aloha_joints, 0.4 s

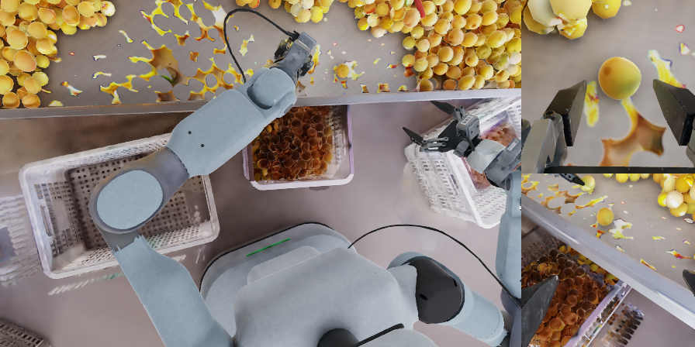R joints -133 51 109 123 51 -34 -51, 304 -447 531, 75 30 -59, 39 -92 3, 101. L joints -33 -84 80 -80 -112 25 -18, 577 -247 436, 42 -57 -71, -81 -59 0, 55. Camera 348 91 1318, -6 -13 -99, -34 -93 15
[-0.576, -1.465, 1.396, -1.388, -1.957, 0.443, -0.319, 0.55, -2.316, 0.882, 1.908, 2.144, 0.889, -0.594, -0.894, 1.00]

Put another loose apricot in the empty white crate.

[-0.542, -1.488, 1.395, -1.340, -1.915, 0.440, -0.297, 0.47, -2.316, 0.882, 1.908, 2.144, 0.889, -0.594, -0.894, 1.00]
